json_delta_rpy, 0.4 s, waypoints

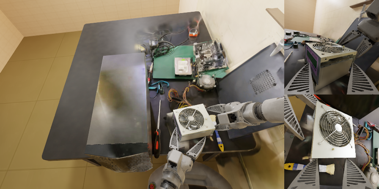R 581 -42 77, 29 37 -88, 88 25 39, 82. L 502 59 63, 89 -40 -22, -35 -91 22, 120. Camera 258 188 768, 54 14 -83, 10 -99 -10

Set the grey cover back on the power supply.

{"right": {"position": {"x": 3.7, "y": 11.4, "z": -3.1}, "rotation": {"roll": 1.0, "pitch": -1.3, "yaw": 1.0}}, "left": {"position": {"x": 8.3, "y": -6.6, "z": 1.9}, "rotation": {"roll": -0.2, "pitch": -0.5, "yaw": -0.8}}}
